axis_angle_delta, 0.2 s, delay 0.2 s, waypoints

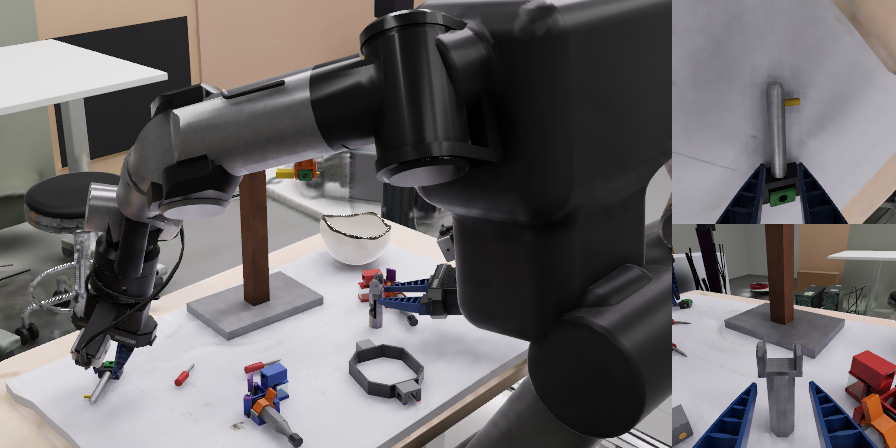R 332 -135 59, 86 49 -17, 49 -87 0, 39. L 519 290 27, 24 12 -96, 76 59 26, 23. Camera -554 884 768, 65 -65 -40, -71 -70 0

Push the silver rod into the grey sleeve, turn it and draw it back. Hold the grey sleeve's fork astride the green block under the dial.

right position: 0.6 0.5 -0.2; rotation: 0.79 0.53 -0.31 0.2; gripper: 4.0
left position: 0.0 -0.1 -0.6; rotation: -0.81 -0.25 0.53 0.4; gripper: 2.3
